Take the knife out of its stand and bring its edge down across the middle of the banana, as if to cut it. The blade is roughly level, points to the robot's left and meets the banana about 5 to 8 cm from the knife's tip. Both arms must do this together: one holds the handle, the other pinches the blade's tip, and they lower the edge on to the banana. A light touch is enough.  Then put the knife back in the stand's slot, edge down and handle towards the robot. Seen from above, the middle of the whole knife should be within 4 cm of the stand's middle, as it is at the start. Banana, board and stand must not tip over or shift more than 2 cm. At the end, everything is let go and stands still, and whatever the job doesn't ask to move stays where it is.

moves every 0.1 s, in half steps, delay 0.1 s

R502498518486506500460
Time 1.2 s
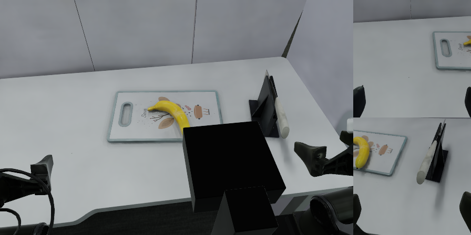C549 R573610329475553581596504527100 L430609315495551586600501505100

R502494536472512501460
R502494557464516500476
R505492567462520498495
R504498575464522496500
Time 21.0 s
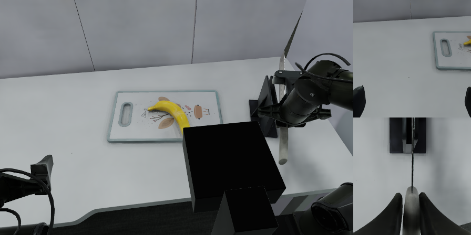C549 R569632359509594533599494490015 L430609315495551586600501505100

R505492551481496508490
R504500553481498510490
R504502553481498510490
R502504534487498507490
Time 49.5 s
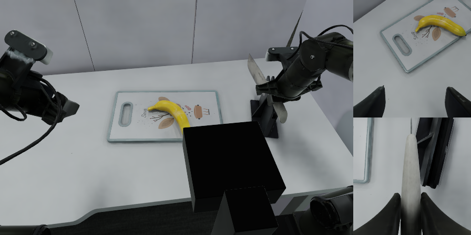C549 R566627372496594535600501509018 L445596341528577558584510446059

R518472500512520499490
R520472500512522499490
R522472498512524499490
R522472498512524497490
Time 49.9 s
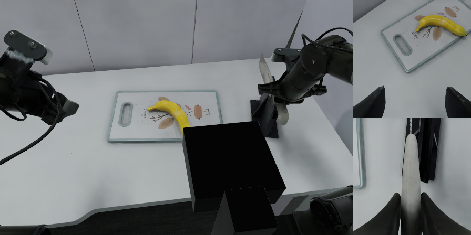C549 R568627371501593537600501496018 L445596341527577558584510447059

R516472500510516497490
R514472502508508497490
R512474503506502497490
R510474503506500497490
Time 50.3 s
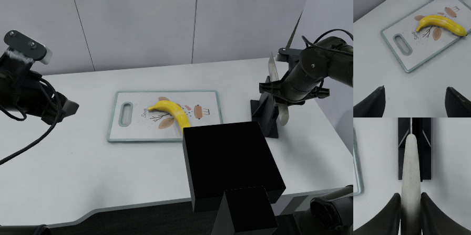C549 R570627370504592538599501488018 L445596341527577558584510447059

R510474503506500497490
R510474503506500497490
R508476503506500499490
R506482505
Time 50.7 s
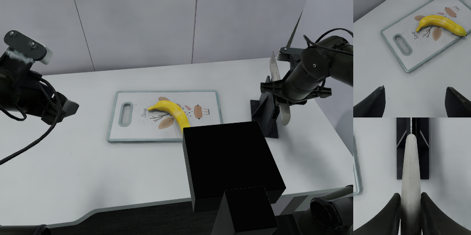C549 R570626370505592539599500488018 L445596341527577558584510447059

R502488504
R502494502
R502498502
hold
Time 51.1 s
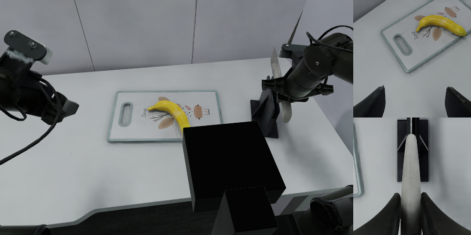C549 R570624370505591541599500488018 L445596341527577558584510447059

hold
R504508502
R506516503
R504528502
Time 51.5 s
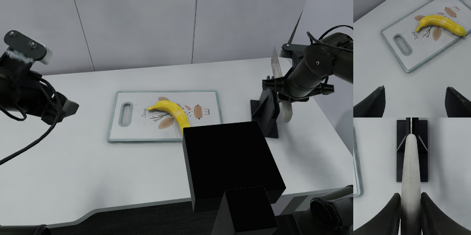C549 R571624371505591541599500488018 L445596341527577558584510447059

R500540502498502500490
R498550502494500501490
R498552502490502503490
R498544500490502503490
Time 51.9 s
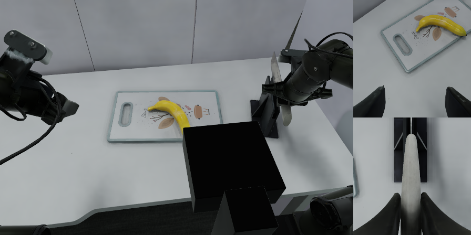C549 R572628371506592540599499488018 L445596341527577558584510447059

R496540500490500503490
R494536497489500505490
R494536497489500505490
R492534497489500505490
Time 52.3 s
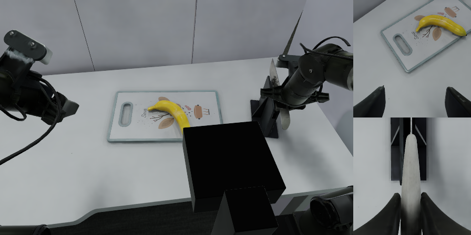C549 R572632371505593535599499488018 L445596341527577558584510447059

R492530497492502503490
R492530497492502503490
R494530495489502505490
R494530495489502505490
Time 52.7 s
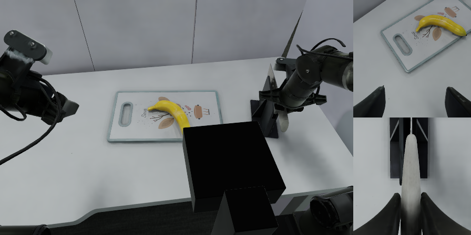C549 R572635371505595532599499488018 L445596341527577558584510447059

R494524495494502503490
R494518497
R494516495
R494516495
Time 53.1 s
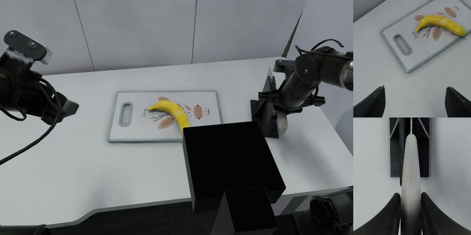C549 R572637371504595530599499488018 L445596341527577558584510447059

R494516495
R496516496
R496512496
R496508496
R496506496
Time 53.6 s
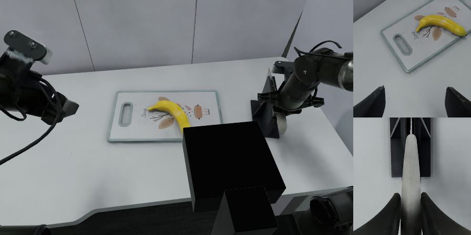C549 R572638371504595530599499488018 L445596341527577558584510447059

R498506496
R498506496
R500504496
R500504496
R500504496
R500504496
R500504496
R500504496
R500504496
R500504496
R500504498
R500504498
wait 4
R500502498498500500540
R500502498498500500540
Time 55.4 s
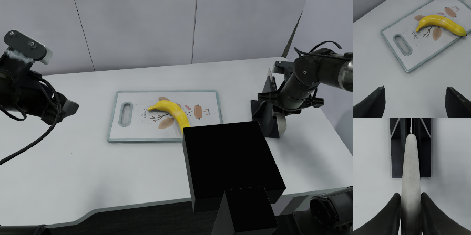C549 R572638371504595529599500487022 L445596341527577558584510447059

R500498500500500500534
R501484510506498501514
R501482510
R499484510
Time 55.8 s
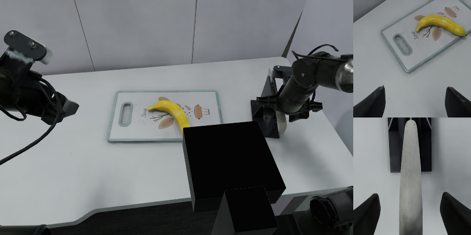C549 R571641369504596526599499487060 L445596341527577558584510447059

R499484510
R499488508
R499456492
R499422476
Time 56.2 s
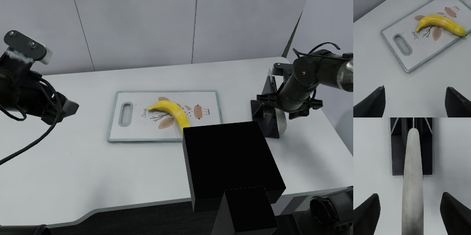C549 R571638370503596529599500487060 L445596341527577558584510447059

R496414463516500498500
R495424455529500495500
R494442461539502494500
R502454464541504492500
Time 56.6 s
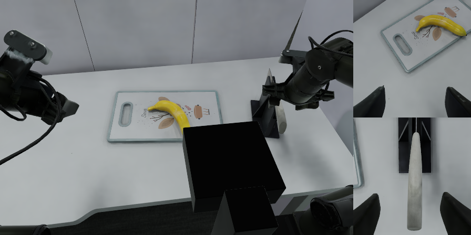C549 R570624366503591540599502488060 L445596341527577558584510447059

R506460466543504491500
R505460468545506491500
R508474479531506493500
R511488491517506496500
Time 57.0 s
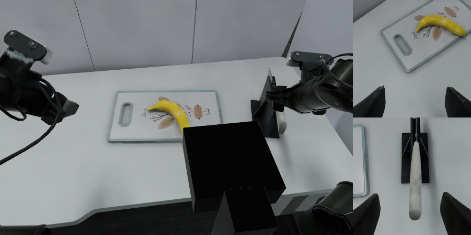C549 R569617360506579561599501488060 L445596341527577558584510447059

R510500499505504494500
R508506501
R506508499
R506508499
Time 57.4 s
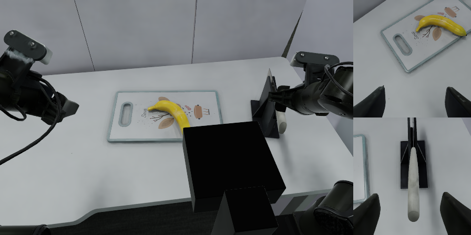C549 R569615360508576565599502486060 L445596341527577558584510447059

R504506500
R504504500
hold
hold
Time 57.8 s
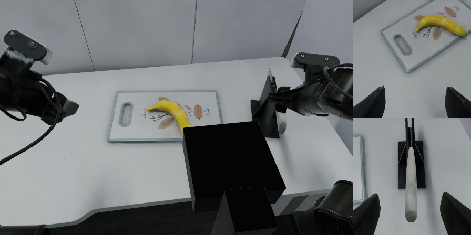C549 R570615360509576565599500486060 L445596341527577558584510447059

hold
hold
hold
hold
